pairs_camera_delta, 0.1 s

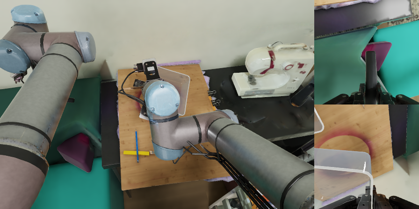R -27 -67 737, -13 -19 97, -93 -32 -19, 4. L -389 -34 742, -17 66 73, -6 73 -68, 21. Camera 785, 1 -58 -82

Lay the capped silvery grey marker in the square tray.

R: position x=-37 y=+16 z=+82 rotation rx=-7.2 ry=+9.1 rz=-23.8 grip=-4 | L: position x=+0 y=+0 z=+0 grip=-21
